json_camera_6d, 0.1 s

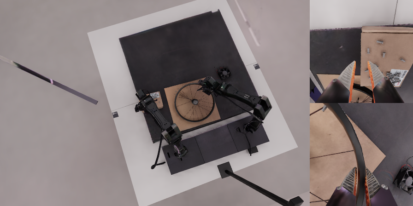R 391 -130 1243, -13 -20 97, 51 -85 -10, 14. L -48 44 1184, 0 21 98, -26 -94 20, 22. Camera 1303, 0 -19 -98
{"right": {"position": [0.391, -0.130, 1.243], "rotation": [-0.848, -0.485, -0.214, 0.513, -0.852, -0.103], "gripper": 0.014}, "left": {"position": [-0.048, 0.044, 1.184], "rotation": [-0.965, 0.257, -0.052, -0.263, -0.943, 0.204], "gripper": 0.022}}

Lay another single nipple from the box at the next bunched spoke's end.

{"right": {"position": [0.388, -0.131, 1.242], "rotation": [-0.848, -0.484, -0.218, 0.512, -0.853, -0.099], "gripper": 0.009}, "left": {"position": [-0.063, 0.027, 1.171], "rotation": [-0.954, 0.290, -0.082, -0.296, -0.952, 0.077], "gripper": 0.023}}
